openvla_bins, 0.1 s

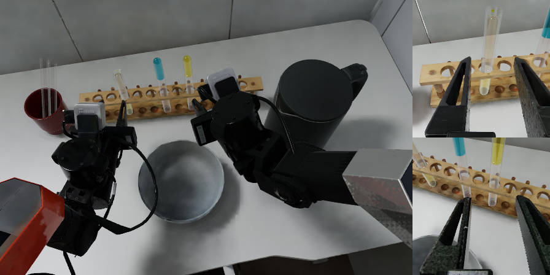R 1 -69 648, -39 -56 74, 90 -40 17, 35. L -178 -60 680, 2 -82 57, 100 2 -1, 34. Camera 756, 0 -44 -90

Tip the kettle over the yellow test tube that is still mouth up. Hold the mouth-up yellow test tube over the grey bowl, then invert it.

133 127 123 129 127 129 97 128 127 129 128 128 128 96
